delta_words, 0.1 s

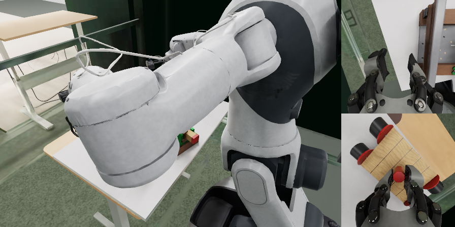R -74 634 1155, -48 87 -13, -26 0 97, 22. L -263 482 547, -33 87 37, 75 0 66, 39. Camera 698, 0 60 80, 100 0 0

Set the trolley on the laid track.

R right 2 up 10 near 1 tipaway 0 close 22 L right 0 open 1
